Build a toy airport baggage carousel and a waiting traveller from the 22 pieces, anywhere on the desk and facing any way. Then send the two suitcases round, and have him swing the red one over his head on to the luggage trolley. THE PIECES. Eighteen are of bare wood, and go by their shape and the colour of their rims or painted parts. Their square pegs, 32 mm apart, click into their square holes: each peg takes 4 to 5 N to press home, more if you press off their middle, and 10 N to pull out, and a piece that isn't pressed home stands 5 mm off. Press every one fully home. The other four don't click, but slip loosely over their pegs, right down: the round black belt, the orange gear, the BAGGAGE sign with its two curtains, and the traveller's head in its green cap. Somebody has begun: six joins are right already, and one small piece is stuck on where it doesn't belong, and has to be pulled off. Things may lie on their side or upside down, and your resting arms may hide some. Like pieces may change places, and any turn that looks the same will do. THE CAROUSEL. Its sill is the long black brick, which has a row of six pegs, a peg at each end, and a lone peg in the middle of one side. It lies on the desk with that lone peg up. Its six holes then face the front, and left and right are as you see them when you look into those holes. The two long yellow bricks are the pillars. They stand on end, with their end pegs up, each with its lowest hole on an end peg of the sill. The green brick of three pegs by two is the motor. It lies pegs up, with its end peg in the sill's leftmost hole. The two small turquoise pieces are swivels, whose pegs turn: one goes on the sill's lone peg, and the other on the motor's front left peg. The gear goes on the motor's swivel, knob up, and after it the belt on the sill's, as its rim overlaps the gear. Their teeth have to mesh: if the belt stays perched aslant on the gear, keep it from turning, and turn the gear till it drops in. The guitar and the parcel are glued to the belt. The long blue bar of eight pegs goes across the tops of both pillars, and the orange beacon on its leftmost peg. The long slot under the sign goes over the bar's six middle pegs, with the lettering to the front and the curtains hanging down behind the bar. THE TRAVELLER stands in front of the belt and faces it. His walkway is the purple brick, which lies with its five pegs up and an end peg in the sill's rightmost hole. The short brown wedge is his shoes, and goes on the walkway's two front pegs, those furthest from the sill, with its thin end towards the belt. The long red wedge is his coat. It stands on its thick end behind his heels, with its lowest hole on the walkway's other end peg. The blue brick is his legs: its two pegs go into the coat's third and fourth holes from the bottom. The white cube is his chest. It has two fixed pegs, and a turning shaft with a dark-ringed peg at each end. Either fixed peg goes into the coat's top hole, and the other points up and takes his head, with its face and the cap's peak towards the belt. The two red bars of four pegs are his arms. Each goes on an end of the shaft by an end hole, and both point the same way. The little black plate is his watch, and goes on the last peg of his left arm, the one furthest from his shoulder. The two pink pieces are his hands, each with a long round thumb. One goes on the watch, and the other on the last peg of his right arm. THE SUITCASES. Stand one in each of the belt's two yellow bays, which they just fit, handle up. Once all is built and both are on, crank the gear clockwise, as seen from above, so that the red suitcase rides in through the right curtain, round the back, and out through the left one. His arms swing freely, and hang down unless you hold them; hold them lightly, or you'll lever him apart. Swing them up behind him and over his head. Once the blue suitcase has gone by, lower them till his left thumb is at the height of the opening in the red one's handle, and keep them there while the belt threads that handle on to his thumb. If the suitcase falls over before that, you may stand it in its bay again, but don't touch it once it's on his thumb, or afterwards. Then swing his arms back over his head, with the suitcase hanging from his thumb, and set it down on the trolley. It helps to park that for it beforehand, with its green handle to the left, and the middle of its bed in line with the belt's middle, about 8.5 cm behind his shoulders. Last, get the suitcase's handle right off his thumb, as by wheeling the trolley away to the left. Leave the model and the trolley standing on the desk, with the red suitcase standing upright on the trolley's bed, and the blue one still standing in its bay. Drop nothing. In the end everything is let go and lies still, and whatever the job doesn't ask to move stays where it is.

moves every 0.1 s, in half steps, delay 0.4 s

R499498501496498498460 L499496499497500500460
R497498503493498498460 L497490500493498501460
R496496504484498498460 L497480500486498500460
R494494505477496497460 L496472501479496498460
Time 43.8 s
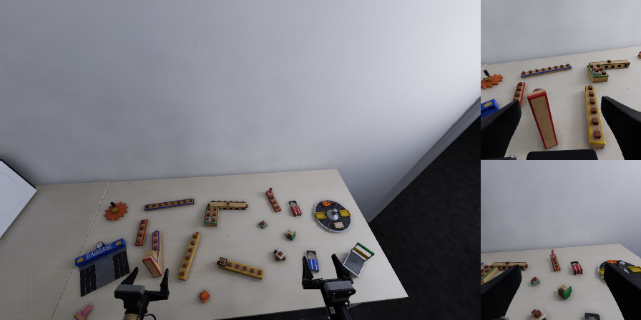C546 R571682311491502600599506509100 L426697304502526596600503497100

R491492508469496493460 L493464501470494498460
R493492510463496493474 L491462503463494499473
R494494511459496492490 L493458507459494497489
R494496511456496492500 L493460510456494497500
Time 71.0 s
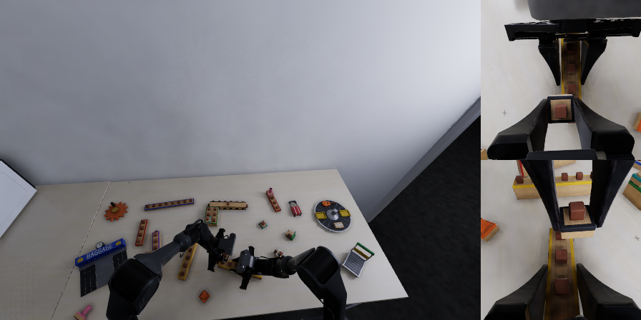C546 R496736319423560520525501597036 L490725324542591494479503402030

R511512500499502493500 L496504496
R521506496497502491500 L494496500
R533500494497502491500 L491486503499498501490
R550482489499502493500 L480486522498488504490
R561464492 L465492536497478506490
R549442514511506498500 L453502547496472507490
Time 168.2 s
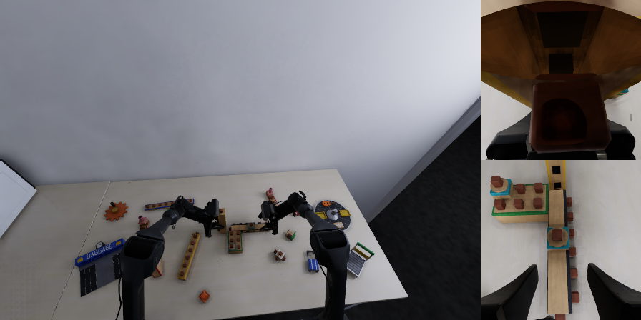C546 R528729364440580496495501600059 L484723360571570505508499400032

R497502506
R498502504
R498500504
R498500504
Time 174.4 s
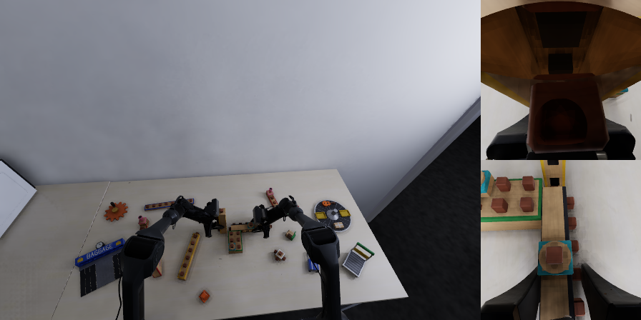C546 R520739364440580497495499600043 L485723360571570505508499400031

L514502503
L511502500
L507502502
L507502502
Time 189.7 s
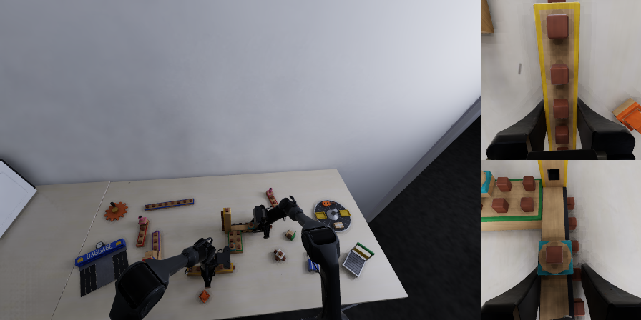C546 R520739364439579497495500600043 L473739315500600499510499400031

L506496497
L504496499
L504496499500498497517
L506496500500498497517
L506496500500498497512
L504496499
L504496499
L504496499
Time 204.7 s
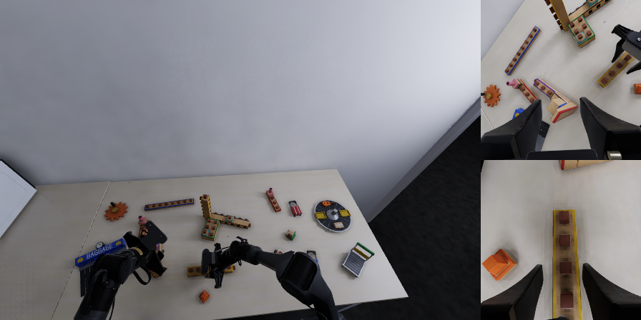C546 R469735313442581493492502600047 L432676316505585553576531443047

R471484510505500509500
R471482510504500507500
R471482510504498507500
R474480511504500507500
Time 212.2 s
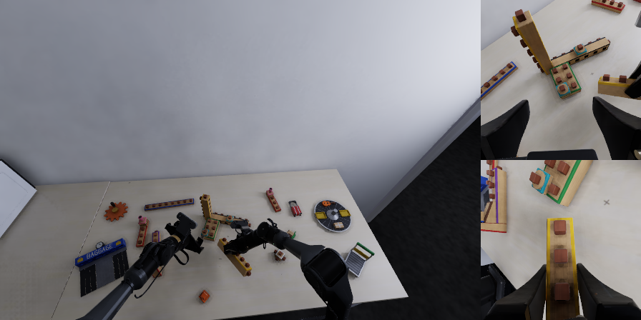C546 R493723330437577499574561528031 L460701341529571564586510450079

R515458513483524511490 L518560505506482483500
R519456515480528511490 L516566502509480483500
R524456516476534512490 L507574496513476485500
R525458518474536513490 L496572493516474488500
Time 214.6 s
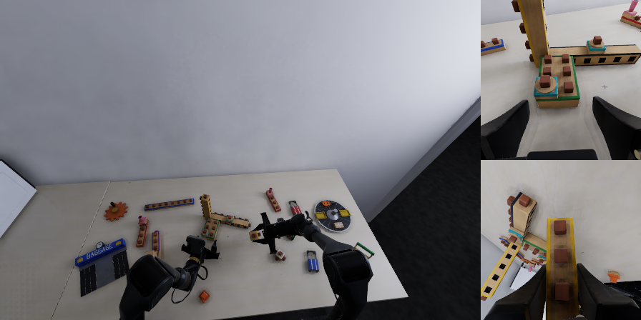C546 R519717345427568510516531406031 L467731345520550584598498478079

R522492561474532516490
R520492556477530516490
R512484541485520514490
R505486534493514513490
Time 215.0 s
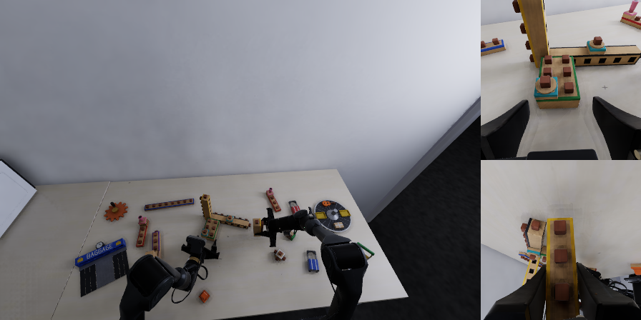C546 R524721354426566513495515401031 L467731345520550584598498478079

R499486531495510513490
R496488528497508511490
R496484525498508510490
R495486521501504507490
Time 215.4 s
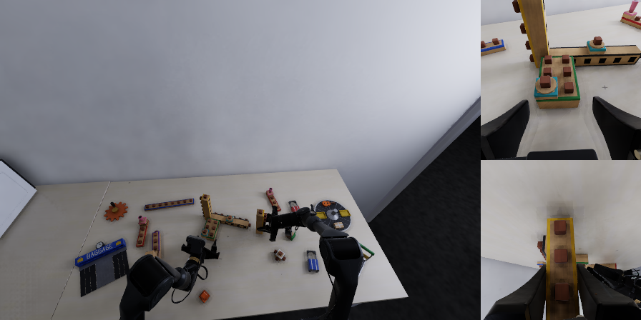C546 R527724360425565516481501402031 L467731345520550584598498478079

R492490518503502506490
R490494515504500504490
R487500512
R490500512
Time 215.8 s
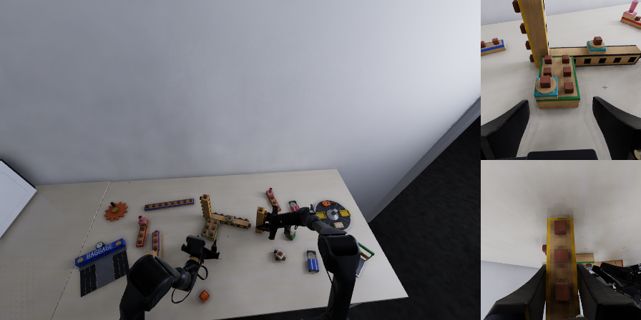C546 R526725362424563516477498403031 L467731345520550584598498478079

R491500511
R493500510
R494500508
R494500508
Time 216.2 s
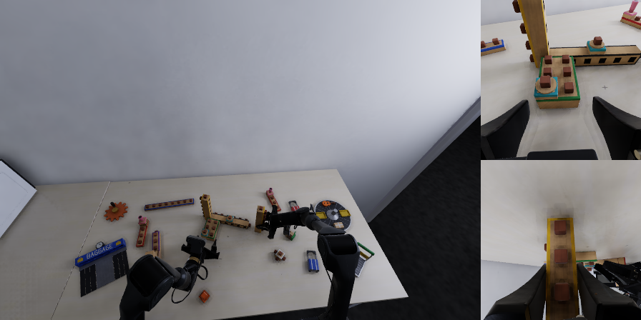C546 R526726363423562517476497403031 L467731345520550584598498478079

R494500508
R494500508
R494500508
R494500508
R496500507
R500500506
R501500504
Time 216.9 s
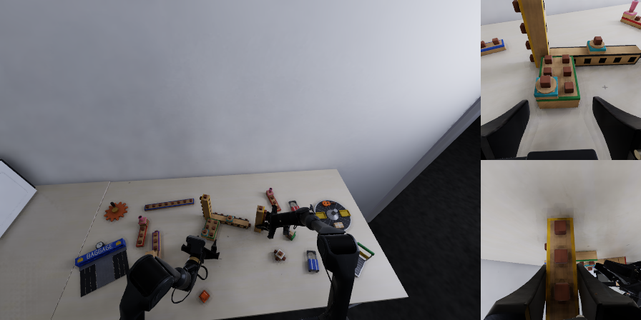C546 R525726363423561517476498403031 L467731345520550584598498478079

hold
hold
L502508514
L505516526
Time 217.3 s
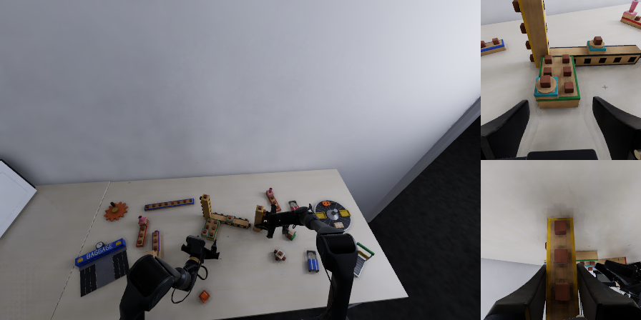C546 R525726364423561517477499403031 L467731345520550584598498478079

L509516533
L515504527
L515500524
L515500524
L515502524
L516502523
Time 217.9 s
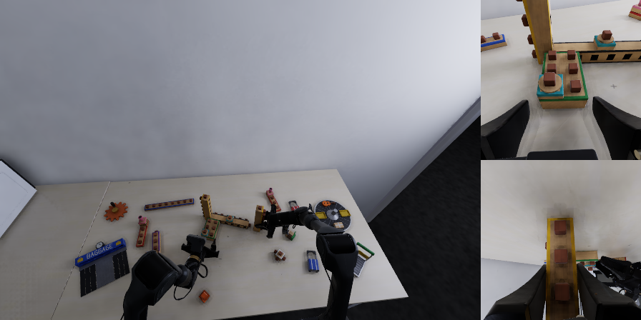C546 R525726364423561517477499403031 L466735348518552584598499480079

L514502520
L512502519
L512502519
L514500515
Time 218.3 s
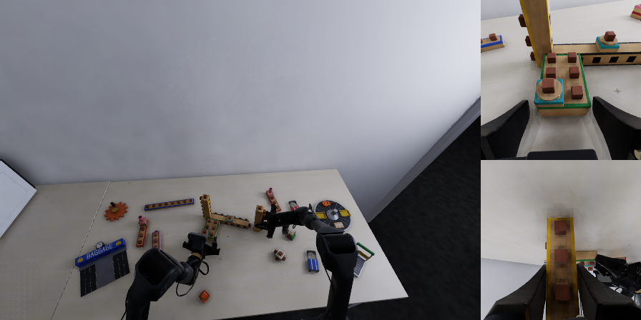C546 R525726364423561517477499403031 L466736351518551584598499480079

L512498510
L511496509
L511494509
L511492509
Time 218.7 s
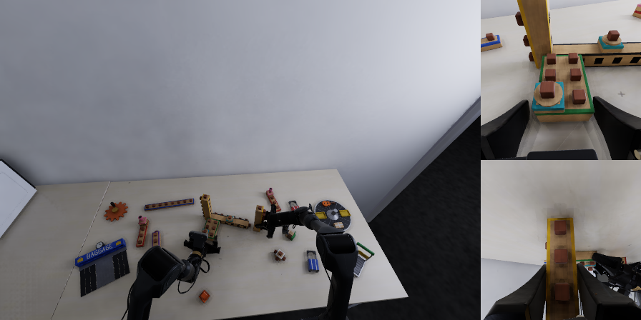C546 R525726364423561517477499403031 L467737353518551584598499480079

L511492506
L511492506503502500472
L511494506503502500472
L511494506503502500485
L510494507501502499488
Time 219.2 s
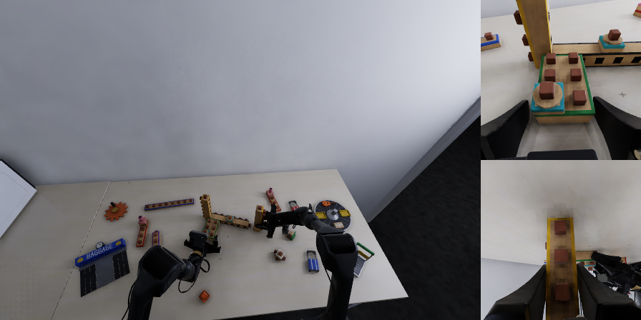C546 R525726364423561517477499403031 L467738353518551584598499480079

L510494507501502499488
L510494507504502499488
L511494506
L511492506
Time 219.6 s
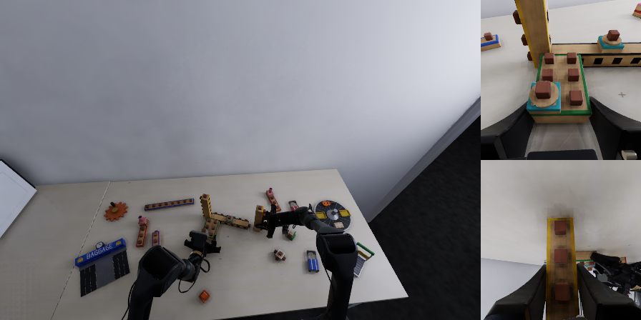C546 R525726364423561517477499403031 L467738353518551584598499480064

L510492507
L510494507
L510494507
L511492506
L511492506
L511494506
L510494507
L510494507
L510494507
L511492506
L511492506
L511494506
L510494507
L511492506
L511492506
L511494506
L510494507
L510492507
L508492506
L510494507
L511494506
L511494506
L511492506
R497498503 L510492507
R491496503503502500490 L510494507
R487494504 L510494507
R483494502503504500490 L511492506
R486494500 L511492506
R490494498 L511494506
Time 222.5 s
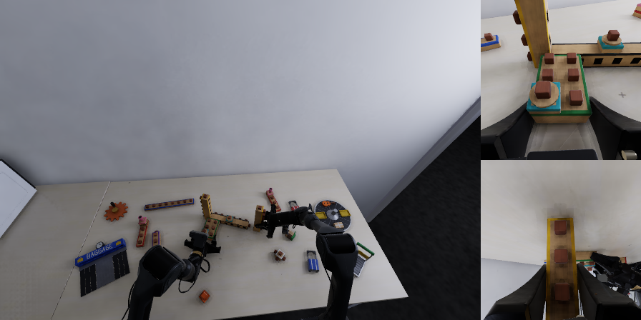C546 R524726364423561518477499403031 L467738353518551584598499480064

R496494496 L511494506
R499494496 L511492506
R499494496 L510492507
R499494496 L510494507
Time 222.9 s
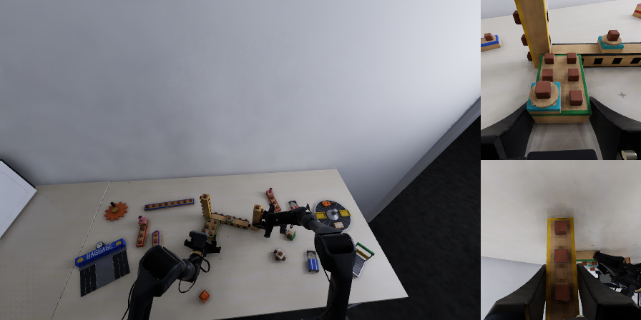C546 R522726365423561520475500403031 L467738353518551584598499480064

R499494496 L510492507
R499494496 L511492506
R499494496 L511494506
R499494496 L511494506
R499494496 L511492506
R499494496 L510492507
R499496496 L508494506
R500496497 L510492507
R500496500 L511492506
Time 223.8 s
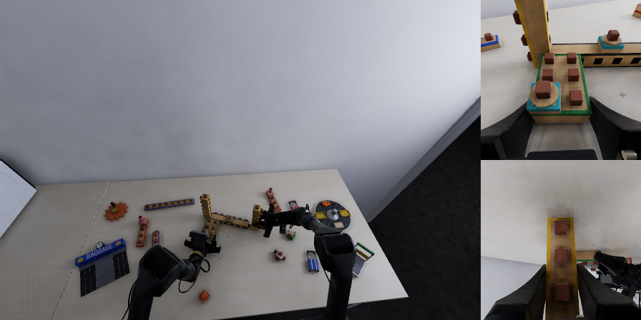C546 R522726365424561520475500403031 L467738353518551584598499480064

R500496500 L511494506
R499496499 L511494506
R500494500 L511494506
R500496500 L511492506
R500496500 L511492506
R500496500 L508494506
R500496500 L508494506
R500496500 L510494507
R500496500 L511494506
R500496500 L511492506
R500496500 L511492506
R494496500 L508496503
R487498501 L507496502501502499490
R483498502 L507498499
R480500502 L506500497
R489500505 L506498497
R494500508 L504498499
R494498508 L504500499
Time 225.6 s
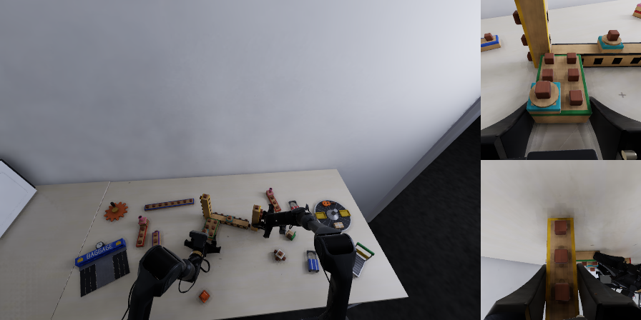C546 R521726364423561519476500403031 L467738353518551584598499480064

R494498508 L504500499
R494498508 L506498497
R494500508 L507498499
R494500508 L506500497
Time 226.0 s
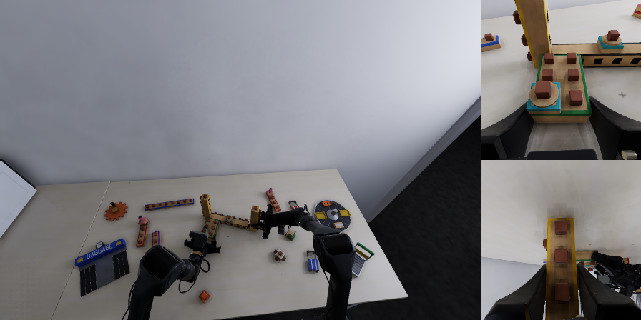C546 R520726364423561519476500403031 L467738353518550584598499480064

R494500508 L506500497
R494498508 L506498497
R494498508 L504498499
R494500508 L504500499
R494500508 L506500497
R494500508 L507500499
R494498508 L507498499
R494498508 L506500497
R496498507 L506500497
R496498507 L507498499
R496500507 L507500499
R496500507 L507500499
R496498507 L504500499
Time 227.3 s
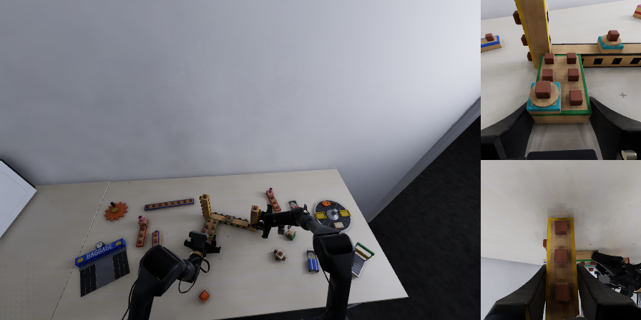C546 R520726364423561519476500403031 L467738353518550585598499480064

R496500507 L504498499
R497500506 L507498499
R497498506 L507500499
R496498507 L507500499
R496500507 L507500499
R500498508501504501490 L504500499
R505494511 L500500500501500499490
R507496513
R507496513
R507496516503504500490
R507496516
R507496513
R505496511
R501496507
R496496504501502501490
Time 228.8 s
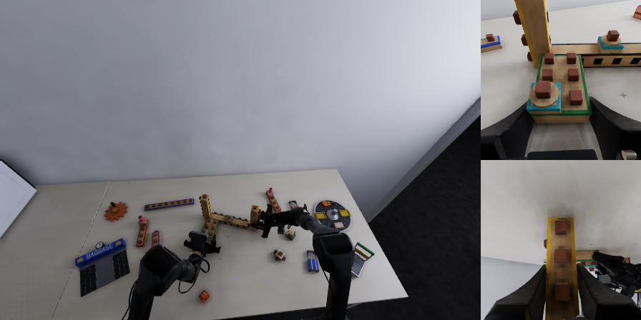C546 R520726364423561519476500403031 L466738353518550585598499480064

R491498503500502503490
R492498500
R496498501
hold
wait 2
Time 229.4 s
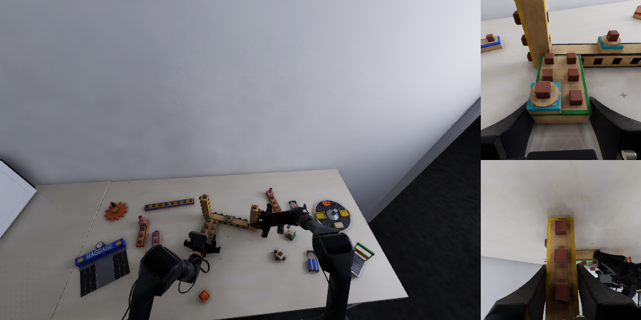C546 R519725365423561520475500403031 L466738353518549585598499480064

R489494500501498504490 L514498498500506500490
R480492497501496507490 L526498495501510501490
R475490496503494509490 L531496492500514503490
R473488495503492509490 L531496492500514503490
R472486494501492507490 L538496491501516504490
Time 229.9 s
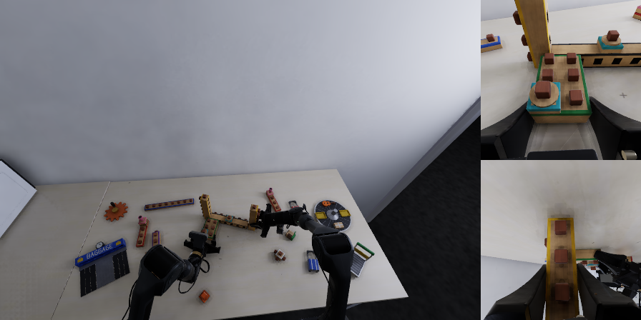C546 R519725365423560520475500403031 L466737353518549585598498480064

R469482491500492508490 L544496489501518504490
R468480489501492510490 L548494487501522504490
R466478488501492510490 L554494487501524504490
R464476488500492511490 L560494485503526506490
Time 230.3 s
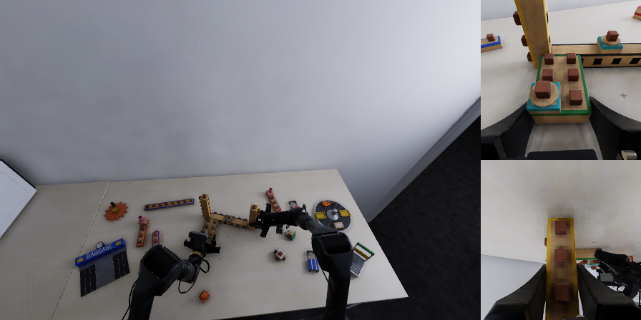C546 R518725365422560520475500403031 L466737353518549585598498480064

R465474486500492511490 L560494485503526506490
R466476488501492510490 L558492486503526506490
R466476488501492510490 L557492485503526506490
R466476488501492510490 L557494485503526506490
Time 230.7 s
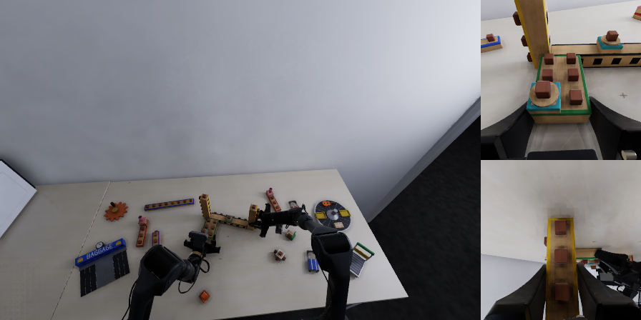C546 R517725365422559520475501403031 L466738353518549585598498480064

R466476488500492511490 L558492486503526506490
R466476488500492511490 L557492485503526506490
R466476488500492511490 L557494485503526506490
R466476488500492511490 L557494485503526506490
R466476488500492511490 L557494485503526506490
R480484491500494506490 L536496491503514503490
R494494497500496503490 L513498496500504500490
R504502499500498500490 L497500500500498500490
R514508503502500496490 L479502504499490499490
R514508503 L481502504499492499490
R510506502 L486502502499492499490
R510506502 L489502502499494499518
R510506502 L489502502499494499518
R510506502 L489502502499494501512
R510506502 L490500501
R510506502 L490500501
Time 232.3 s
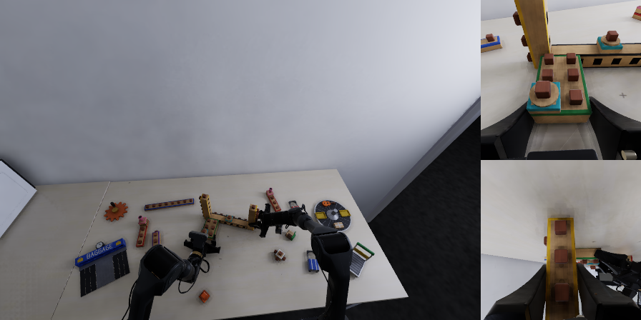C546 R517725365422559520475501403031 L466738353518549585598498480068

R510506502 L493500501
R510506502 L493492490
R510504502 L492486477501500504500
R510504502 L487470457500500503500
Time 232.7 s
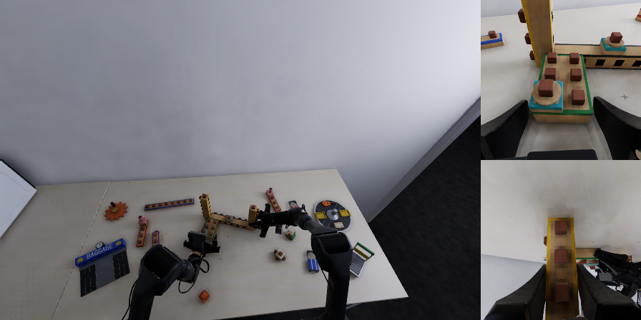C546 R517726365422559520476501403031 L466738353517550585598496483080

R508504503 L486456442499502501500
R508504503 L486436444492500491467
R508504503 L483430450482500484467
R508504503 L487446463483500485480
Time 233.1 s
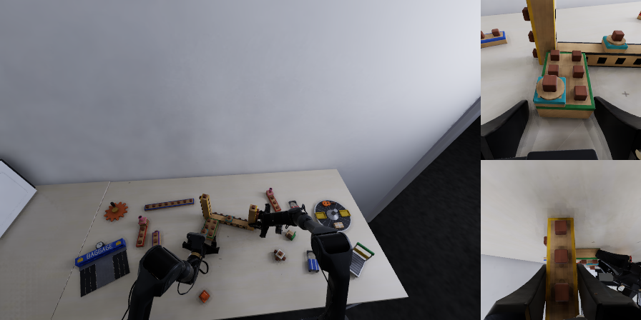C546 R517726365422559520476501403031 L464737350517551585598496483080

R508504503 L487450460481502485500
R508504503 L490446452481506485500
R508504503 L491454456482508490500
R507502504 L485458449482508492500
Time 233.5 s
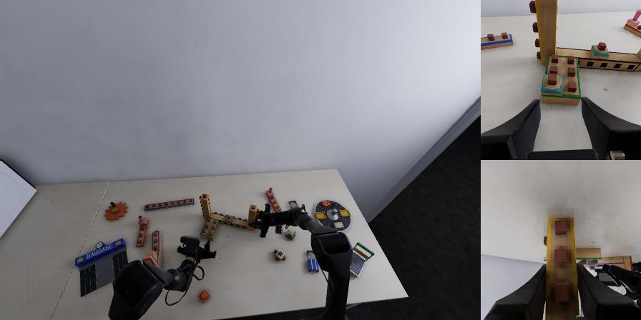C546 R517726365422559520476501403031 L463725342521554582598486484048

R507502504 L476458443482508495500
R506502503 L476464446486506497500
R506502503 L465470442486502502500
R507502504 L454474439486500505500
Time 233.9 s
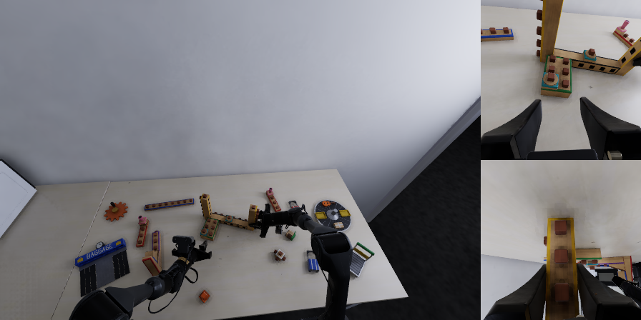C546 R517726365422559520476501403031 L461717335527559576596475485047

R507502504 L455478443486500508500
R507502504 L449486441484496509500
R507502504 L442492439483492511500
R506502503 L438494440483490514500
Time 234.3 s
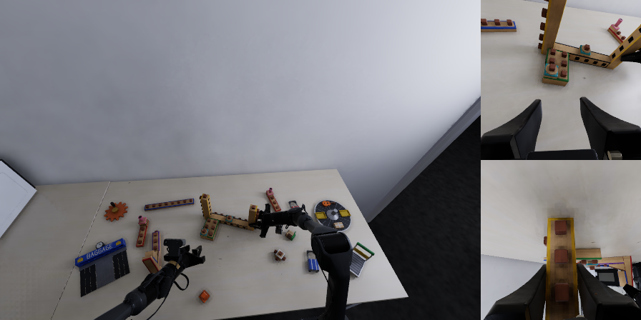C546 R517726365422559520476501403031 L456710327529564571595471487047

R506502503 L429502446480488516500
R506502503 L424506451478484518500
R506502503 L433502461483486516500
R504502504 L432500471484482518500
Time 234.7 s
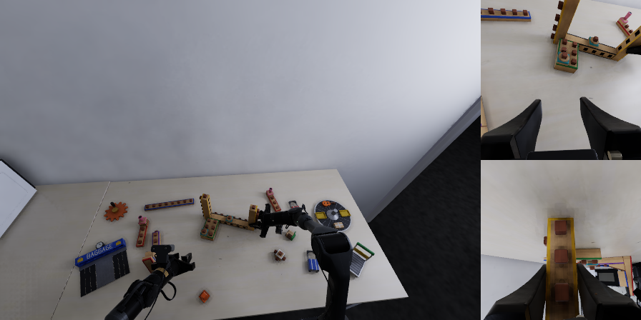C546 R518726365422559520476501403031 L447708318524571567596473494047

R503502503 L427500481482480519500
R503502503 L442498488487484515500
R503502503 L448496489488484514500
R503502503 L452494487490486512500
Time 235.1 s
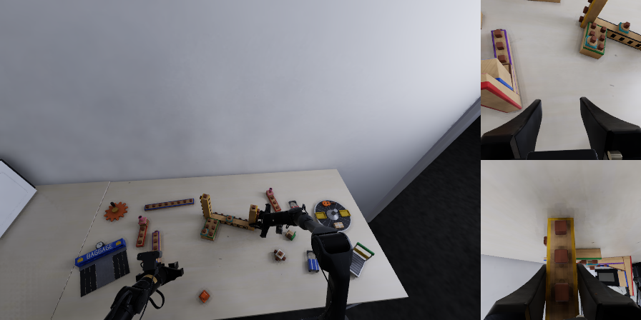C546 R518726365422560520476501403031 L435710310511580559598481508047

R503502503 L454494489490486512500
R503502503 L468494492493492510500
L475500496494494508500
L479504501496496507500
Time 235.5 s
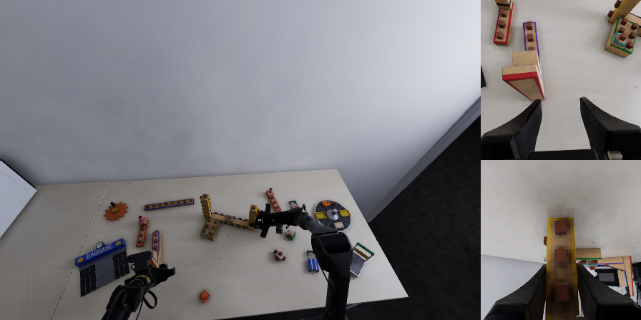C546 R518726365422560520476501403031 L426710308498584554597488521047

L479508501496496507500
L480508502496498507500
L489504502
L493508504
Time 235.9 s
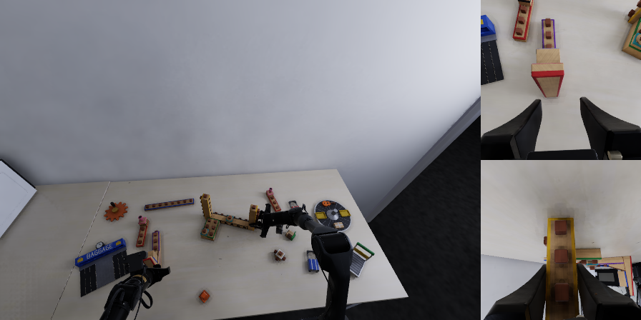C546 R518726365422560520476501403031 L421711307491586551596493528047

L496510507
L497514508
L497510506
L497506503
